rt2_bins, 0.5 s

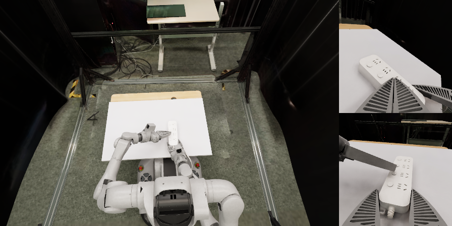R 397 -37 22, 83 18 -53, 21 -98 0, 75. L 460 -14 54, 29 -83 -48, -77 -50 41, 0. Camera -83 10 1294, 50 -2 -87, -6 -100 -1

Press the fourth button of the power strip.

0 128 128 128 128 128 128 128 193 127 125 127 128 176 255
